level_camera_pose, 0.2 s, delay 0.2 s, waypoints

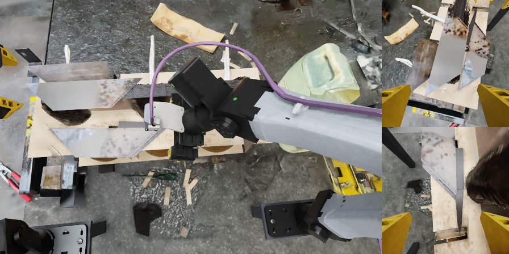R -25 506 160, -53 85 4, -1 -5 100, 93. L -343 410 227, 60 77 23, 30 5 -95, 92. Camera 575, 4 95 32, 100 -4 0
R494627290447585504499495600093 L414602307560577523530505405092

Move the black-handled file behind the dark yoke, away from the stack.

R495626290448585507501493600093 L414599306559577526532507406093
